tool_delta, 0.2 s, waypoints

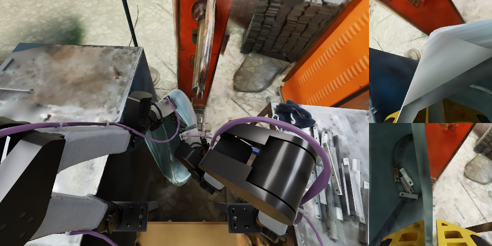R 39 598 221, -3 53 85, 93 -29 21, 5. L -111 525 315, 18 64 74, 54 57 -62, 9. Camera 560, -1 90 43, 100 1 0

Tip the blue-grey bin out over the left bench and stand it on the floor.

R594512480487521511495 L564439444514521522491
